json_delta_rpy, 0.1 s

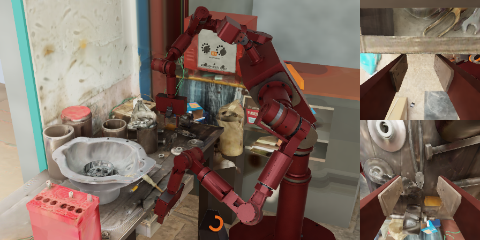R 418 -139 95, 0 -2 -100, 95 -31 0, 49. L 421 392 -39, 25 -11 -96, -41 -91 0, 37. Camera 295 1782 1090, 4 -89 -45, -100 -4 0

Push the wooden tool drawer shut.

{"right": {"position": {"x": -0.2, "y": 1.4, "z": -2.0}, "grip": 0.63}, "left": {"position": {"x": 1.8, "y": -1.0, "z": 0.0}}}
